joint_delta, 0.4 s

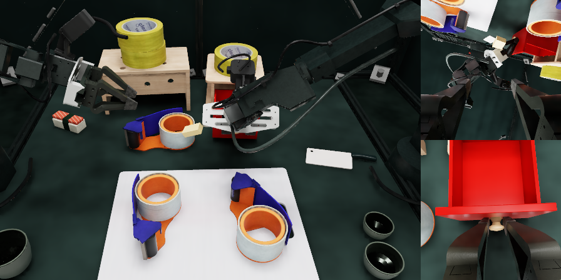R joints 3 19 15 -44 71 118, 104 -72 50, 67 -3 -74, -6 -100 -1, 18. L joints 7 -39 63 64 -2 -78, 22 138 181, 6 -92 -39, 96 15 -22, 55. Camera -502 23 510, 77 -5 -63, -5 -100 2

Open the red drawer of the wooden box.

R508505497510505501512
